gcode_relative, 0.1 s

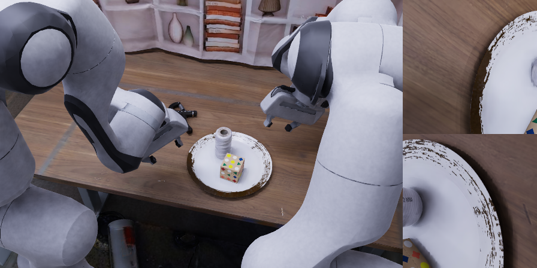R 547 -166 125, -25 43 -87, 43 -75 -50, 72. L 373 130 127, 25 -43 -87, 43 -75 50, 76. Camera -262 -118 897, 68 16 -72, 22 -97 0

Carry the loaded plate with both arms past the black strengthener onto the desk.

T1 G91 G1 X-0.7 Y0.8 Z-10.1 A0.0 B0.0 C0.0 S66.3
T2 G91 G1 X2.3 Y-5.3 Z-10.7 A0.0 B0.0 C0.0 S68.9
